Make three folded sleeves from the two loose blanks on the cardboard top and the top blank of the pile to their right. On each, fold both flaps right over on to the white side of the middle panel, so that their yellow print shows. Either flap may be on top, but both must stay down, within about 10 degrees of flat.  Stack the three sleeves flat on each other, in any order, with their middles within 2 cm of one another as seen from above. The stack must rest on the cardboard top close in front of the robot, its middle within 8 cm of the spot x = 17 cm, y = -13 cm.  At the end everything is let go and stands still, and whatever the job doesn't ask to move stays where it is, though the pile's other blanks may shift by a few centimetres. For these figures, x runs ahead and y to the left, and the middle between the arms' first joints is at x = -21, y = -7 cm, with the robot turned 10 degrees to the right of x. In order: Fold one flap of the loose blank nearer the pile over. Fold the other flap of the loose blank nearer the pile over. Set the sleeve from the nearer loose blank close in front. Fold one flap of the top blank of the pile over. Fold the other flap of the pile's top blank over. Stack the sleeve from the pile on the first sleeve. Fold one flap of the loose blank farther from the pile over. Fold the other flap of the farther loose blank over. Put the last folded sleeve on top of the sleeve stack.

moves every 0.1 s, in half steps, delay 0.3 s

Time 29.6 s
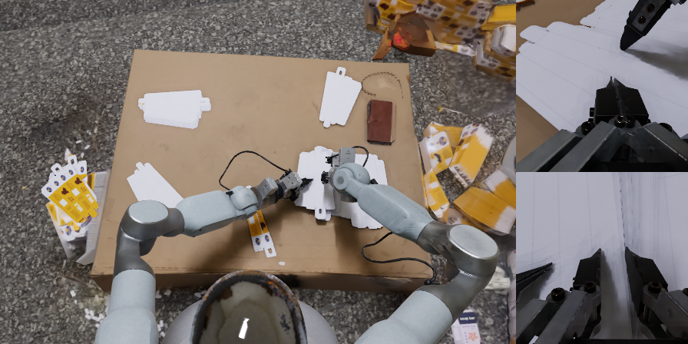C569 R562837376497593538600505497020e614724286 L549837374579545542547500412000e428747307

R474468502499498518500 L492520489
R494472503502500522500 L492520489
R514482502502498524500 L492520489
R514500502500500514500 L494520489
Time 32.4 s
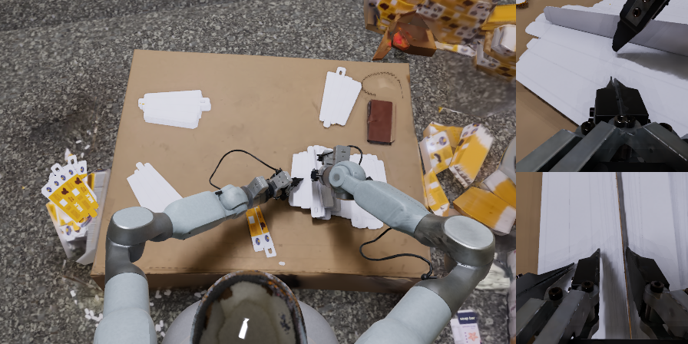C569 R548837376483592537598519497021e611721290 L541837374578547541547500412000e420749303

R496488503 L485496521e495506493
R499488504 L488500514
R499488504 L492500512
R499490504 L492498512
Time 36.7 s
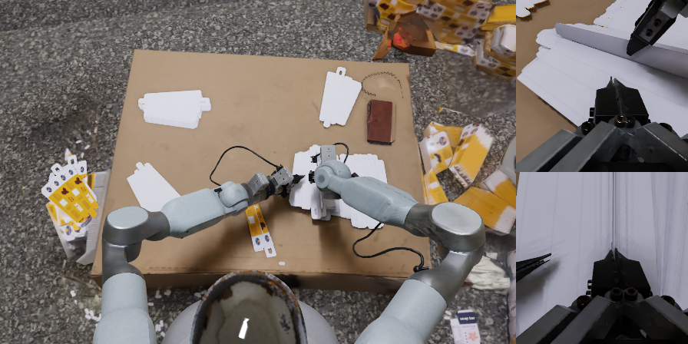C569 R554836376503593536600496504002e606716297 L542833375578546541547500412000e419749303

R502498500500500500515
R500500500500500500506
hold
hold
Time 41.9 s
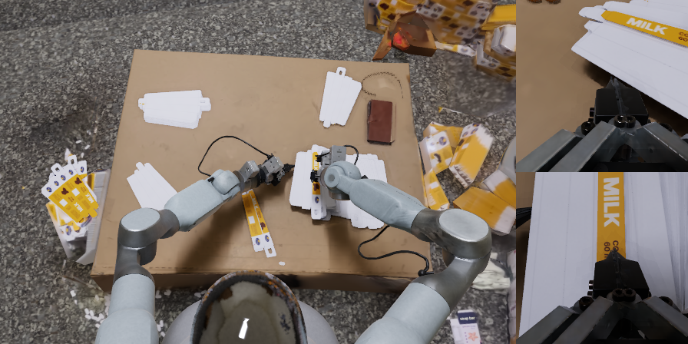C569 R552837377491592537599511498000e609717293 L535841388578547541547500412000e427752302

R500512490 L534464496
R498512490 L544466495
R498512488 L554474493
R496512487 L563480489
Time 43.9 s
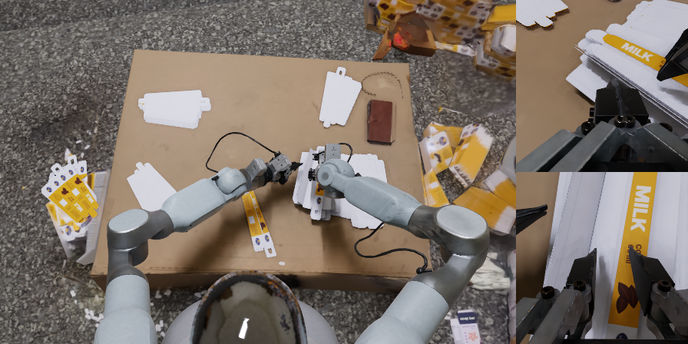C569 R549834376499593537600502498039e607716296 L537829386578547542547500412000e419751301

R489504494501500492509 L473480494492488501500
R493504493 L479486493492488501500
R493504495 L483488495492490503500
R498504498 L487490494494492503500
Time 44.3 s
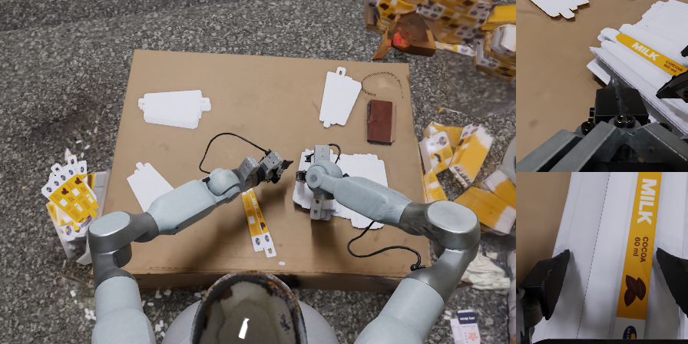C569 R548834375504593537600496498071e604717299 L530825386572551547556496417000e411749299

R498504498 L489490496496492501500e490508488
L489494496496492501500e492508487
L489498496496494503500
L489494498496494503500
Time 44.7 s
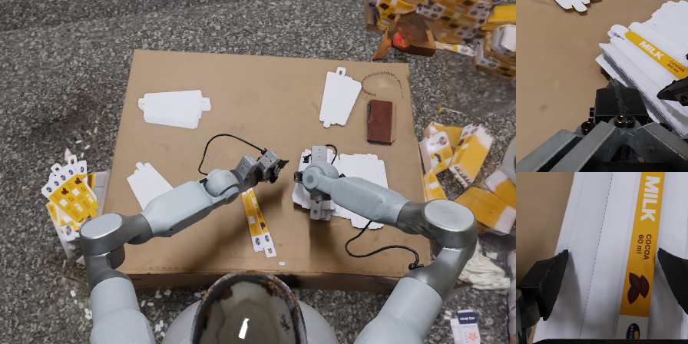C569 R547834375505593536600495498072e603717299 L526822385567555550563493423000e407749297

L489494498496494501500
L493496497
L495500497
L498502498
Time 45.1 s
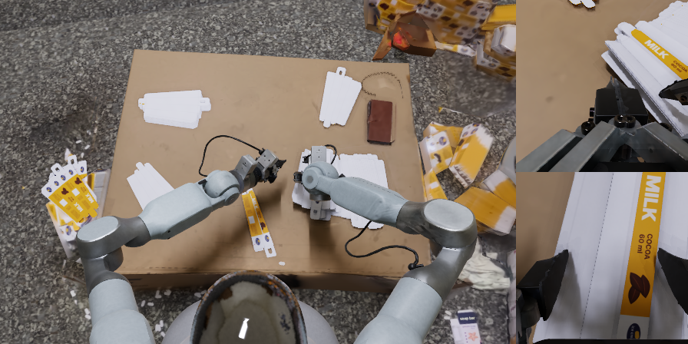C569 R547834375505593536600495498072e603717299 L524821385564557551567492426000e406749296

hold
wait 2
R507498503501506506460 L508504501502504500500
R513496506502510512460 L519504503506510499500
R526494512502514514460 L530510507508514499500
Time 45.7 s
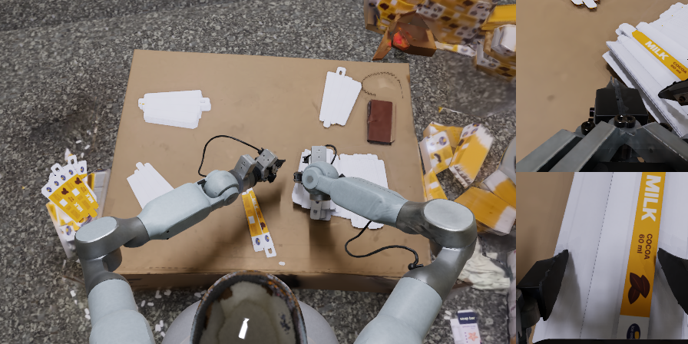C569 R547834375506593536600495498072e603717299 L524821385564557551567491426000e406749296

R529492515503514516477 L533514513508514499500
R534494519503514516488 L535518514508512499500
R538496520502516514500 L533520515508512499500
R531500517501510508500 L533524513508512499500
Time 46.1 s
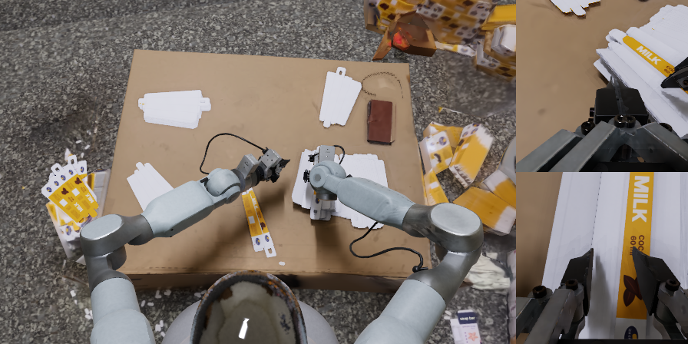C569 R550834376499593537599505490024e607717296 L530822386570553548560494420000e410750298

R525502514 L529526515508512499500
R513506508 L527528514508512499500
R509512505 L525530514508512499500
R504512501e499516494 L516534510504506501500
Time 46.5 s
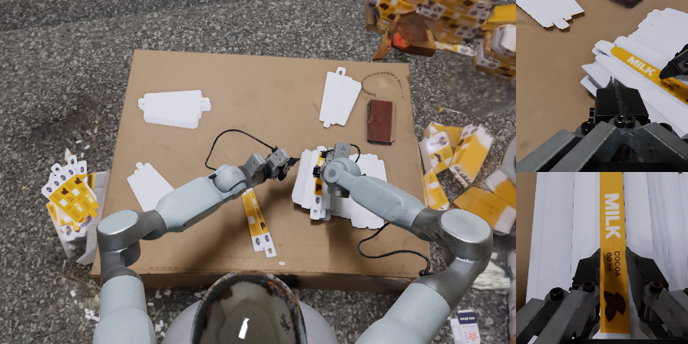C569 R555835379496593538598511483020e610718293 L538826388575549544552497414000e419751301

R500510502e499516494 L508534509
R498508498 L503532504
R499506496 L500528500e521516490
R499506496 L496522499e511512492
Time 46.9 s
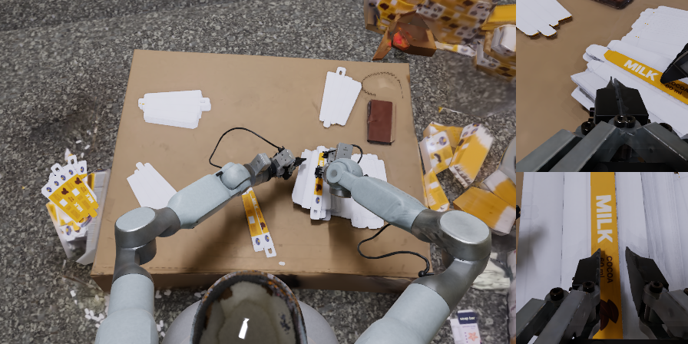C569 R556837379496592538598511483020e610719293 L543831390578547542548500412000e427753302

R499504496 L496514501
R499504496 L500512500
R499504496 L500516498
R499504496 L499514496
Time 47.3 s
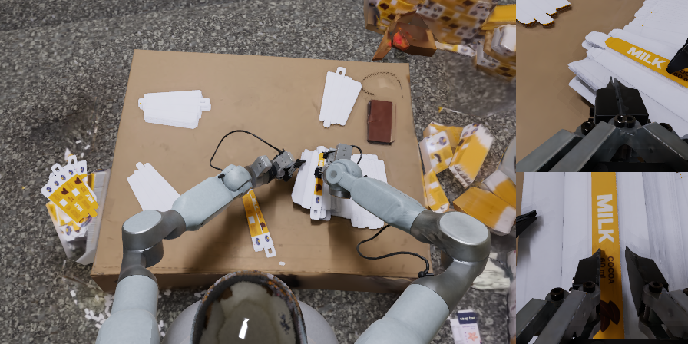C569 R556837379496592538598511483020e610720292 L543835390577547542548500412000e430755301

R499504496 L498512498
R499504496 L498514498
R499504496 L498514498
R499504496 L497510496
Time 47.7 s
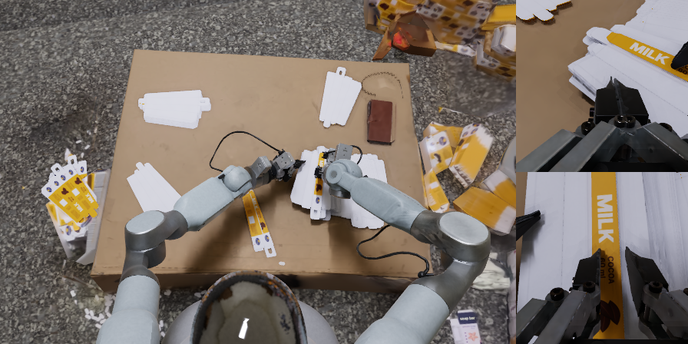C569 R556837379496592538598511483020e610720292 L543836390577547542548500412000e431755301

R499504496 L499506496
R499504496 L499506496
R499504496 L499506496
R499504496 L499506496
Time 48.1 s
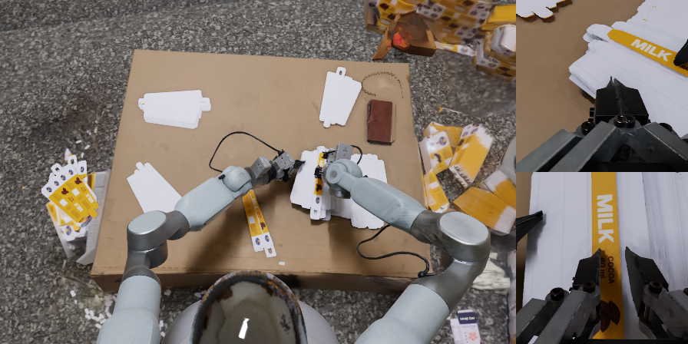C569 R556837379496592538598511483020e610720292 L543837391578547542548500412000e432755301

R499504496 L499506496
R499504496 L500504498
R499504496 L500504498
R499504496 L500504498
R501504496
R500500498501498504500 L496492499
R500494502501498508500 L494484499
R498496502 L490482500
R494498501 L488482504
R488500504 L482484503
R481500505 L476484502
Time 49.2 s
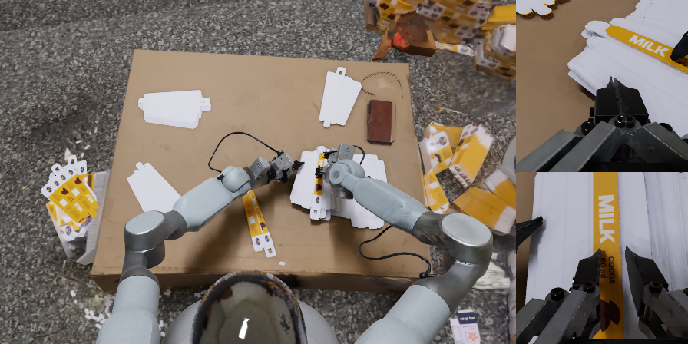C569 R556837379493592539598514484020e610720292 L541837389577548541547500412000e430755301

R476500504 L472486503
R478500502 L476486502
R484500501 L486488502
R486500500 L490490502
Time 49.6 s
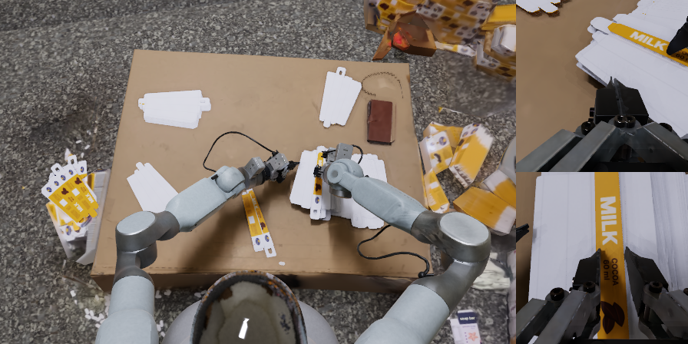C569 R554837380493592539598514484020e610720292 L537836389577548541547500412000e426754300

R486500502 L490490502
R486500502 L487490504
R488500500 L490488504
R492496499 L492490501
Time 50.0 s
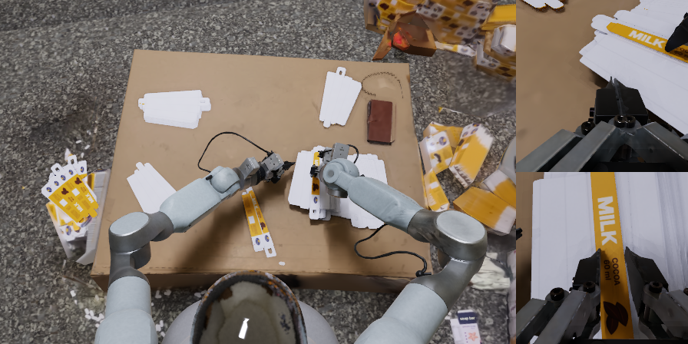C569 R552837380493592539598514484020e608721293 L532836389577548542547500412000e422754300

R494490501500500498500 L492492501
R496488501 L490492504
R494488501 L495492505
R496490503 L499490504
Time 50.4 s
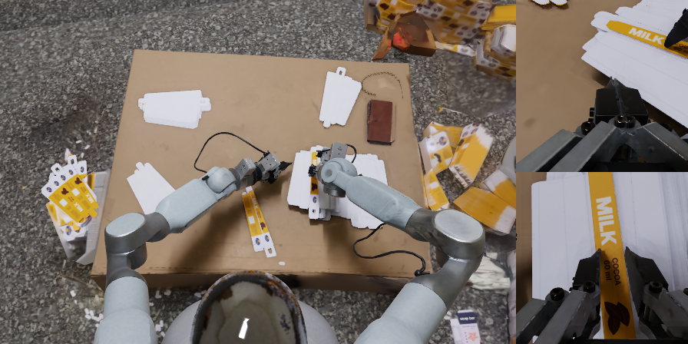C569 R551837380494592539598513483020e608721294 L530836388577548542547500412000e420754299

R498492502 L503490504
R498494502 L503490506
R498494502 L503490506
R498494502 L503490506
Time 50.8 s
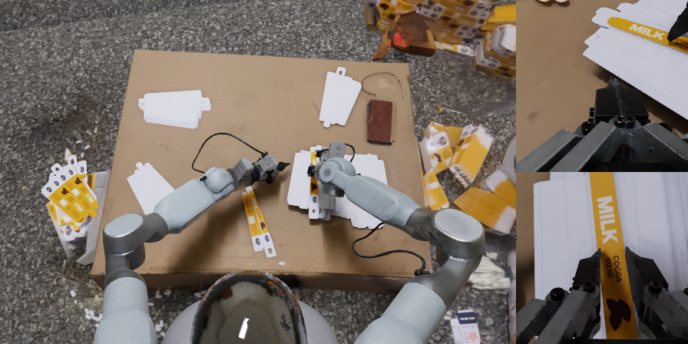C569 R550836380494592539598513484020e607721294 L529836388577548542547500412000e419754299

R498494502 L503490504
R500496502 L501494504
L501496504
hold
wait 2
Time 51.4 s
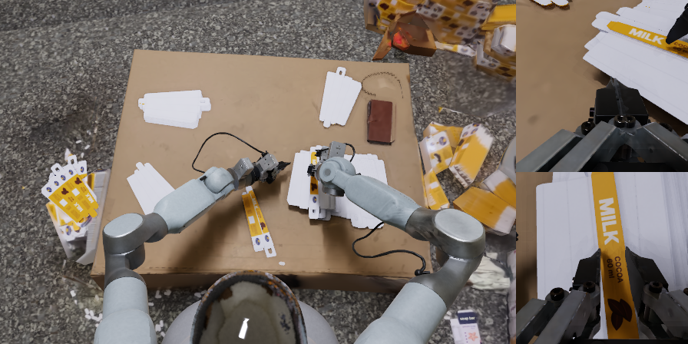C569 R550836380494592539598513484020e608721294 L529835389578547542547500412000e419754299

hold
R502502502499488496480 L507510519
R505504503497476494480 L517522540
R509510505499484496488 L513532530
R507514503 L500540514
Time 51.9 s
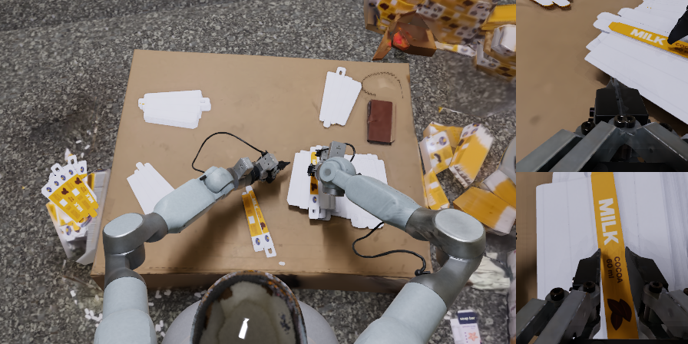C569 R550836380493592538598513487012e608720294 L530836390578547541547500412000e422754299

R501516494 L502532502
R500518488 L515518495
R500518488 L515498493
R499518484 L511486492
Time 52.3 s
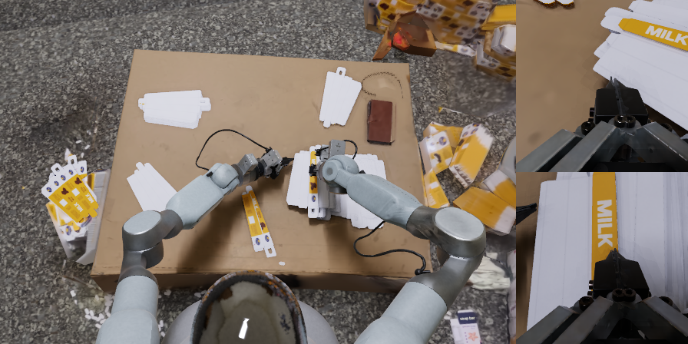C569 R551837381492592538599511494000e607720295 L533841394578547542548500412000e430755301

R497516484 L513480492
R498514486 L515480491
R496512488 L521478492
R496512488 L522476496
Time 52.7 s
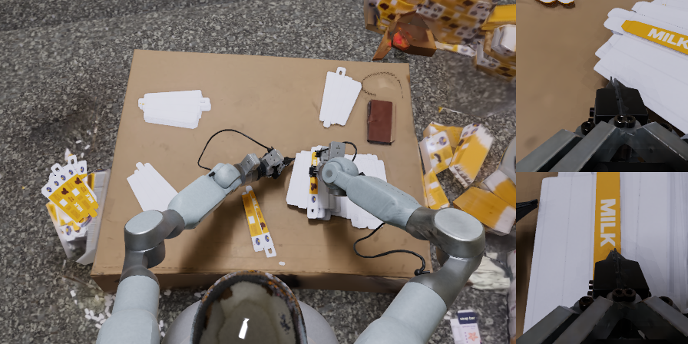C569 R551838381492592539599511494000e608720294 L534839394577547543548500412000e431755301

R496512488 L526476498
R496512488 L530480497
R496510488 L534490496
R496510488 L538498496
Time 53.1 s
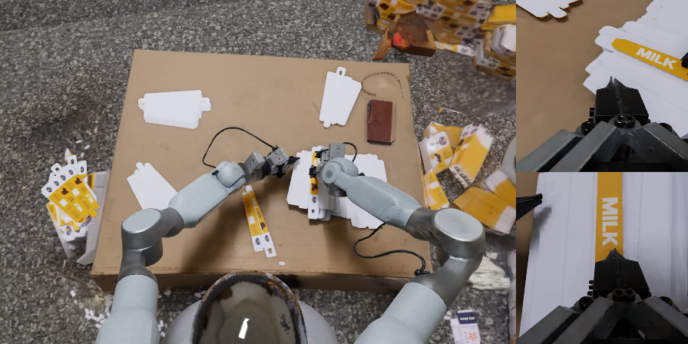C569 R551838381492592539599511494000e608720294 L538835393577547542547500412000e430754302

R496510488 L530510497
R496510488 L520520499
R496510488 L512524498
R496510488 L506526497
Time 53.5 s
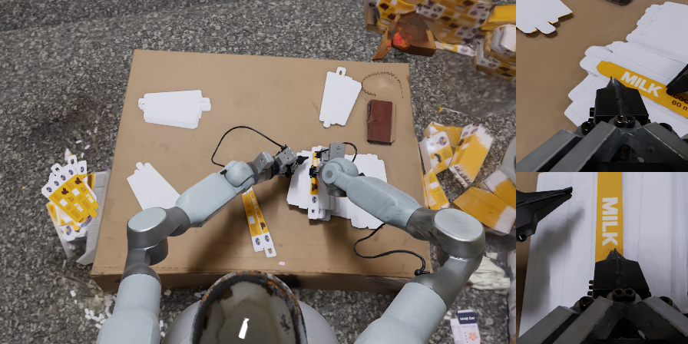C569 R551838381492592539599511494000e608720294 L546833393578547542547500412000e434754302

R496510488 L500526498
R496510488 L498524498
R497500496 L497508496
R497490505 L497494496
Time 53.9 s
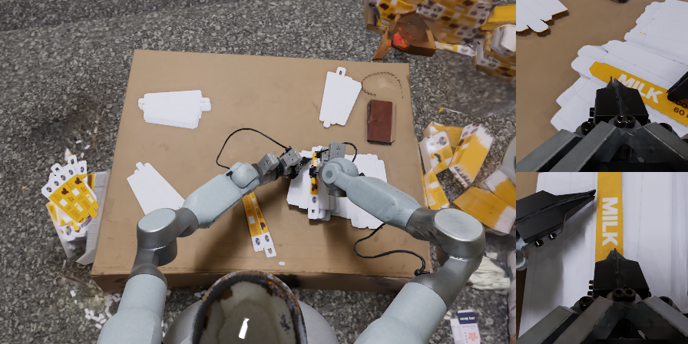C569 R551838381492592539599511494000e608720294 L549836393578547542548500412000e438755302

R497480505 L486482488
R499474508 L471472485
R488482492498500490540 L457464483
R482492479499500482540 L452458482
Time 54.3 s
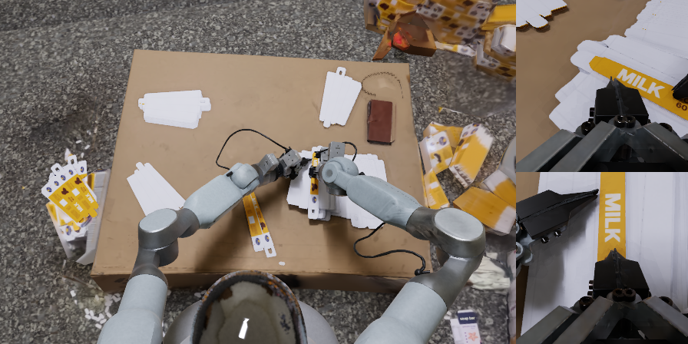C569 R551837380492592537599511494000e607720295 L548836392578547542548500412000e437755302

R468496479500498486540 L465464486e443496485
R477500482498498490540 L466470490494492501500e448502480
R486500488500500490533 L464474490490484502500
R486500490501500492521 L466474493492486501500
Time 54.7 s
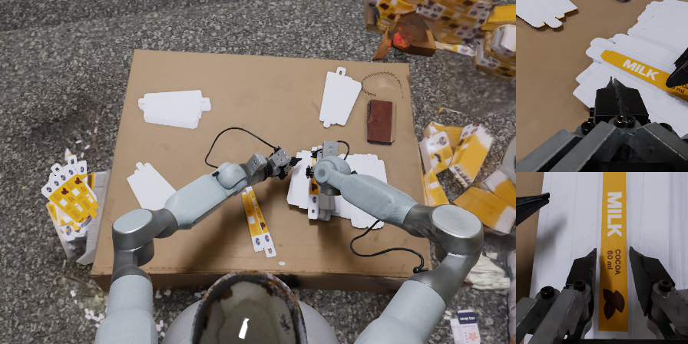C569 R549834378500593536600503494033e606719296 L538830391577548542548500412000e423753301

R486502488499498494508 L476480490492490501500
R495500495 L481484493492488501500
L483488495492488501500
L488490492494492501500
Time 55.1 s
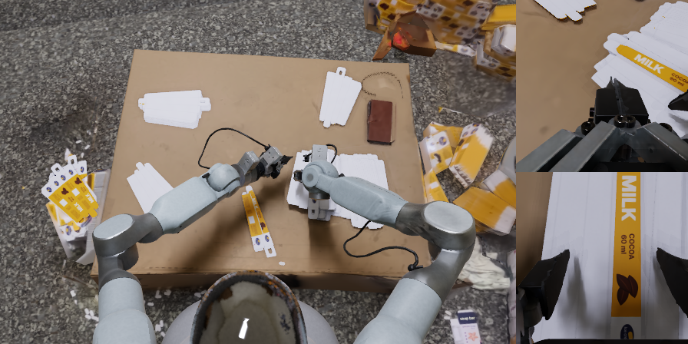C569 R546835375506593536600495494071e603719299 L529825390571552547557496418000e414752297

L489492494496494503500
L489496496496494503500
L491496495496494501500
L489496496496494501500
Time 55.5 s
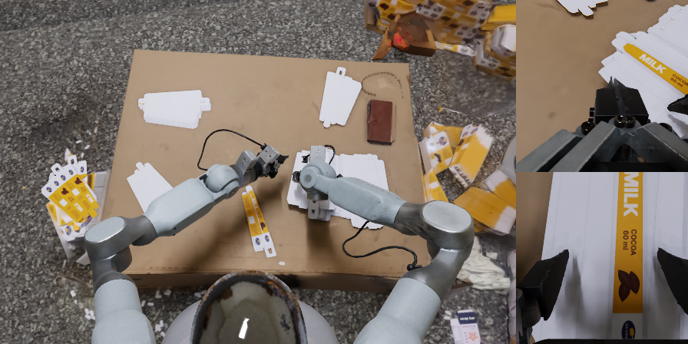C569 R546835374507593536600495494071e602720299 L526823389567555550563493423000e410752296

L487496496496494501500
L491496497
hold
hold
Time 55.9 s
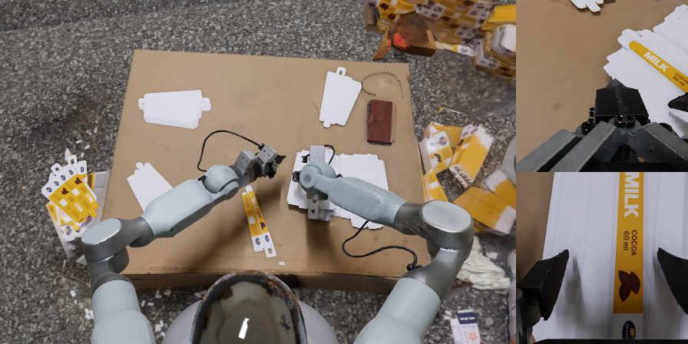C569 R546835375507593536600495494071e602719299 L524822389564557551567491426000e409752295

L500504498
L500504498
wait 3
R505498505501502508460 L504504501502504500500
R508496509502504514460 L507508503506508499500
R521496517503506516460 L509516507506510499500
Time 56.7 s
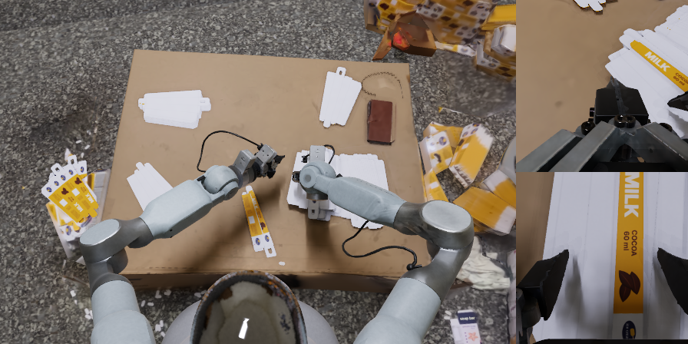C569 R546835375507593536600495494071e603719299 L523822389564557551567491426000e408752295

R522498523501504518477 L510524509506510499500
R529500526501504518489 L508526509508510499500
R533500527503506516500 L505528507506512499500
R528504522501504508500 L503528508506512499500
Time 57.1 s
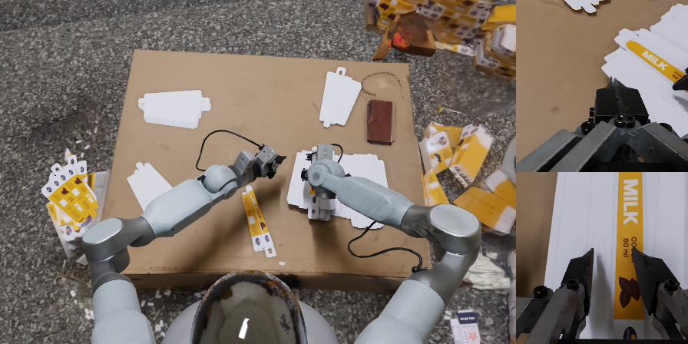C569 R547834377498593537600505493028e606719296 L525823389568554549562493422000e410752296

R523506518 L504526512508510499500
R510510511 L501530508506510499500
R501514504 L503530506506510499500
R496514501 L499530508506510499500
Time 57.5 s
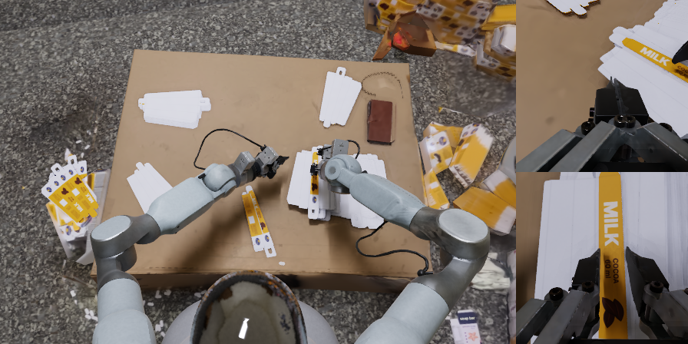C569 R552835381491592537599514490021e609719294 L528828391573551546555496417000e414753297

R498510500 L499530506506510499500
R494506501 L495528507504506501500
R488504502 L495526505
R486502500 L500524500
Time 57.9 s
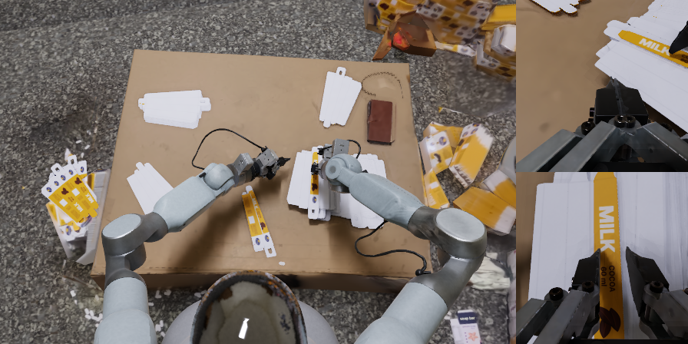C569 R552837382491592538599514490021e608720294 L529834391578547542548499412000e420754298

R488502500 L502524498
R490502502 L502522498
R494502501500500498500 L502518498
R502502500499502494500 L504516497
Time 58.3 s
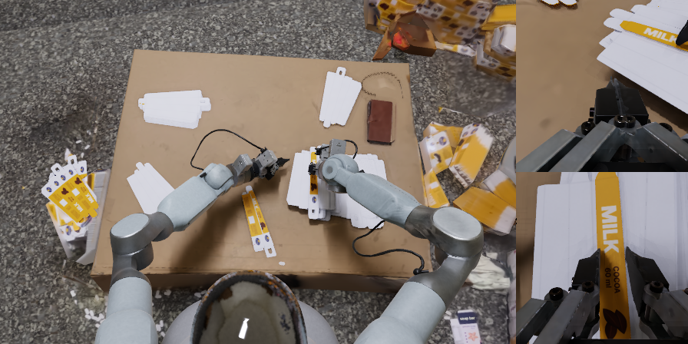C569 R550837382491592538599514490021e607720295 L529838392578547542547500412000e424755299

R504502499499500492500 L506514497
L504510497
R501504496 L502506498
R503508493 L504506497
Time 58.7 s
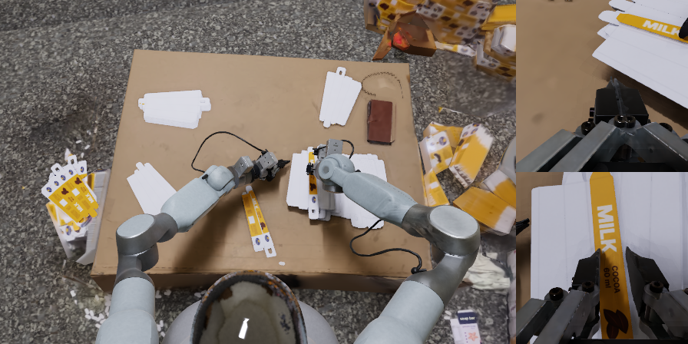C569 R549838382494593537599510490021e605721296 L530841392578547542547500412000e427756299

R503508493 L506504497
R501506496 L504502497
R503506495
R503506493
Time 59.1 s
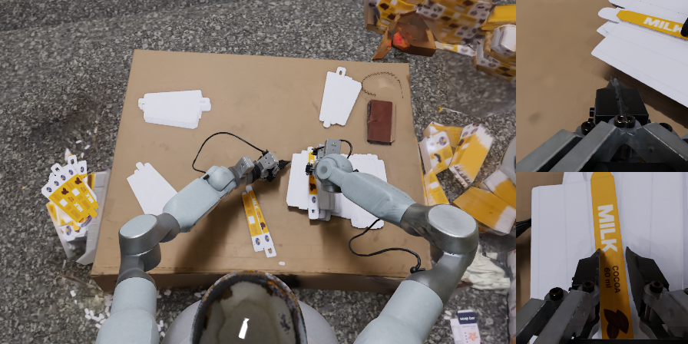C569 R549838382494593537599510490021e605721297 L530842392578547542547500412000e428757299

R503506493
R503506495
R501506496
R501506496
R503506493 L502504498
R503508491 L501508496
R501508492 L510510496
R503508493 L516508497
R503508493 L518498499
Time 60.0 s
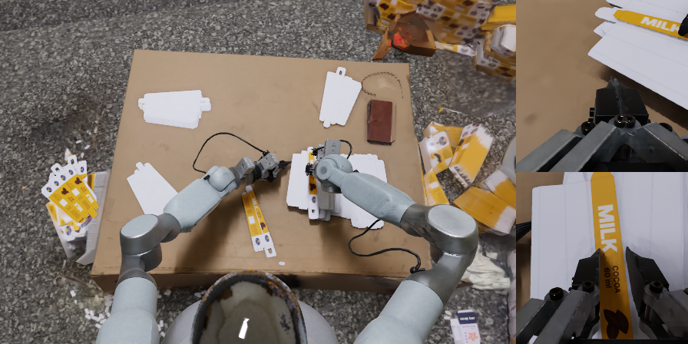C569 R549838382494592538599510491021e605721297 L531842392578547542547500412000e429757299

R501506492 L512492500
R503506491 L506484501
R503508493 L506476499
R501508494 L508470499
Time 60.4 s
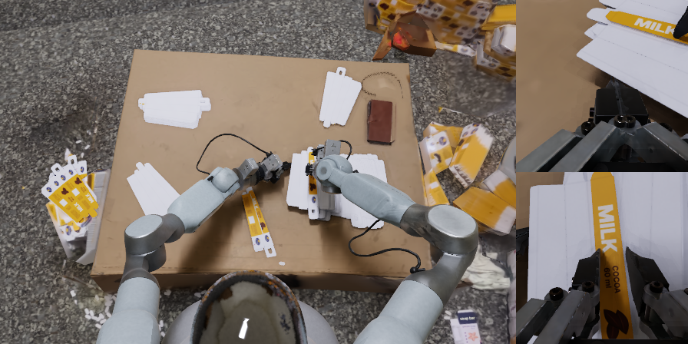C569 R549838382494592538599510491021e605721297 L534843391578547541547500412000e430757299

R501506492 L506470501
R503506493 L511470502
R503508493 L512474502
R501508492 L512480502
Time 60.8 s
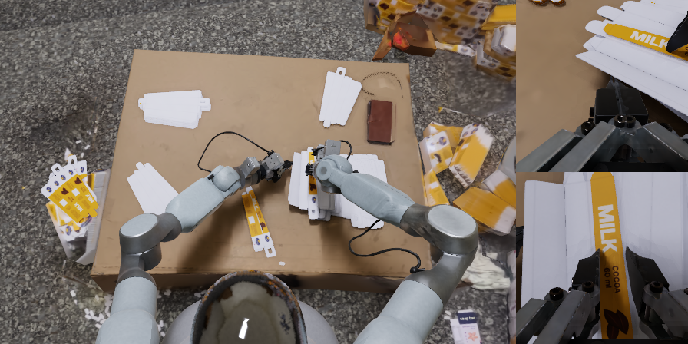C569 R549838382494592538599510491021e605721297 L535838391578547541546500411000e428756299

R503506493 L507488503
R503506493 L507492503
R501508492 L509492503
R501506492 L512490502
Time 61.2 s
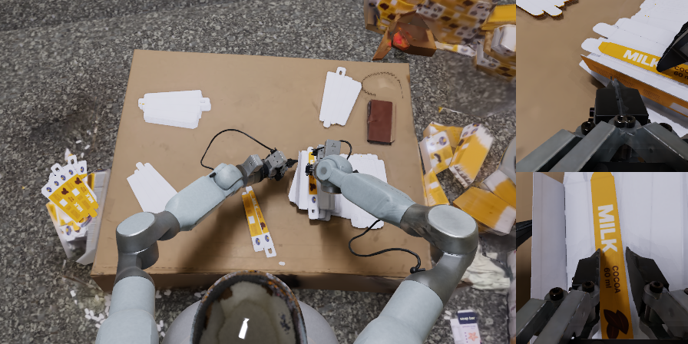C569 R549838382494592538599510491021e605721297 L537835391578547541546500411000e427755300

R503506493 L512490502
R503506493 L512490502
R501506492 L509492503
R501508492 L505494503
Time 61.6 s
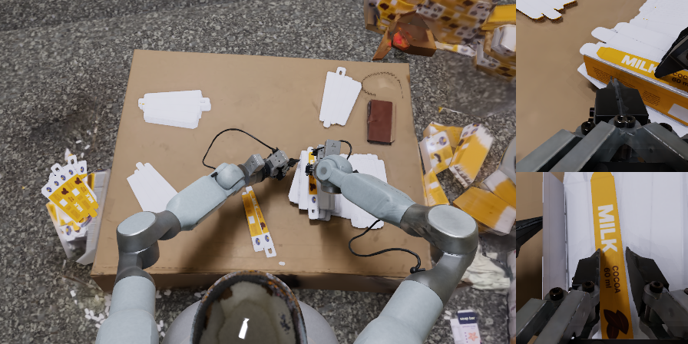C569 R549838382494592538599510491021e605721297 L538834391578547541546500411000e427755300

R503506493 L501496504
R503506493 L501496504
R501506492 L501498504
R501506494 L500498502
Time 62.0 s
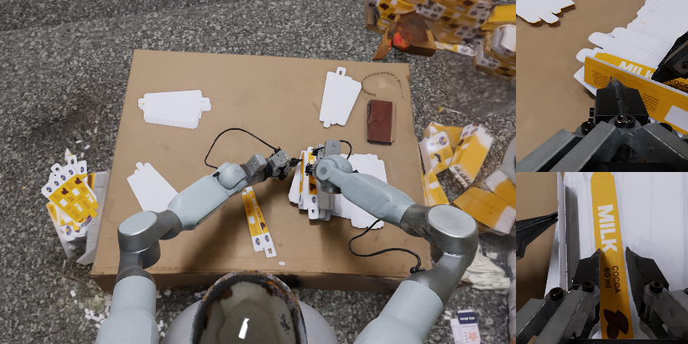C569 R549838382494592538599510490021e605721297 L540834391578547541546500411000e428755300

R503506493
R503506491
R501506492
R501506494
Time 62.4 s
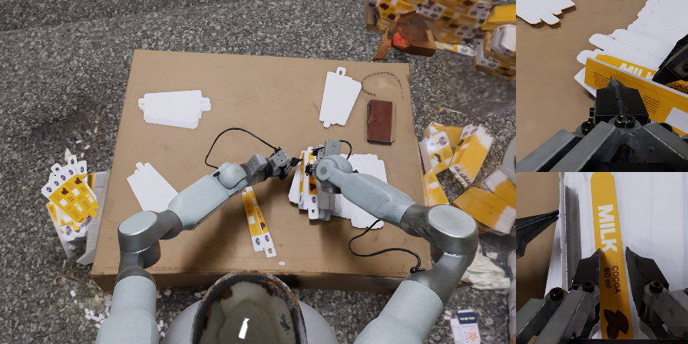C569 R549838382494592538599510490021e605721297 L540833391578547541547500412000e428755300

R501496496498492498500
R500484498498484498500
R501488494500490502480
R503494491503498504480
R500504490501500504488
R498510490
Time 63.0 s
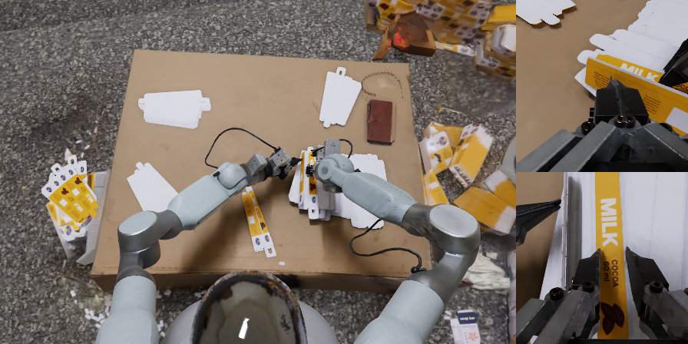C569 R549837381493593536600509497017e605720296 L540833391578547541547500412000e428755300

R499510494
R501510492
R501510492 L512502500
R501508492 L524502500
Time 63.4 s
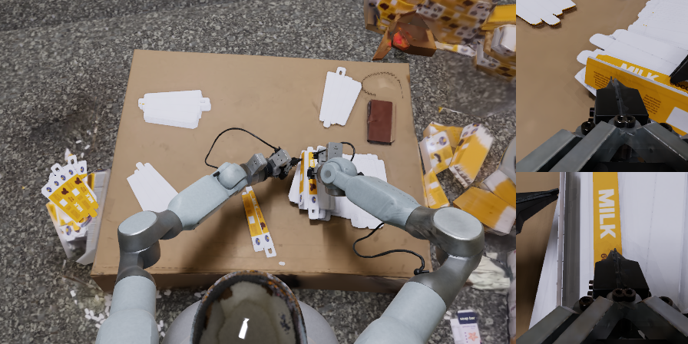C569 R549838379491593537599511497000e607720295 L540833391578547541547500412000e428755300

R501508492 L532508499
R501508492 L528514499
R501508492 L514520500
R501508492 L506524499
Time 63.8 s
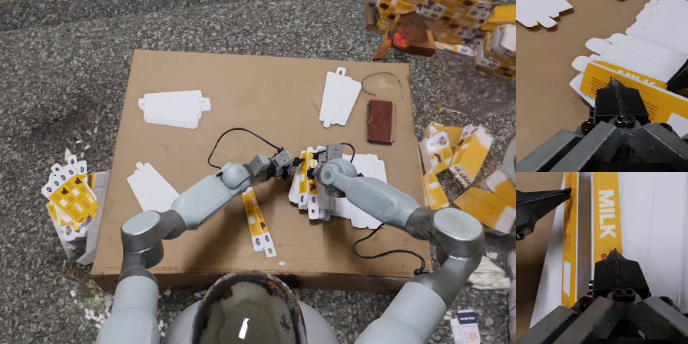C569 R549838379491592538599511497000e607720295 L543833391578547541547500412000e430755301

R501508492 L502524498
R501508492 L502522498
R500496500 L500504498
R501486508 L497494496
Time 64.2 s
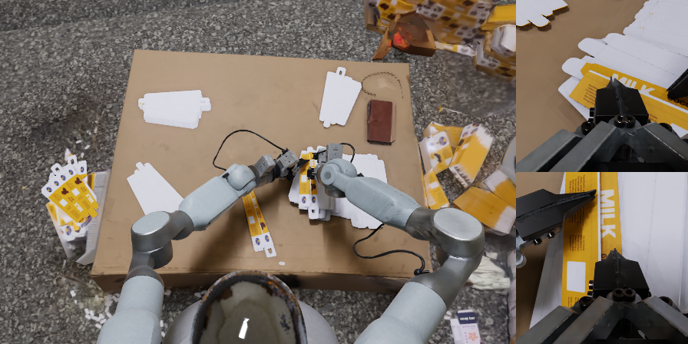C569 R549838379491592538599511497000e607720295 L546837391578547542547500412000e435756301

R501478506 L484482489
R499472508 L473472484
R487478496501500492540 L459462485
R477486486501500484540 L455454483
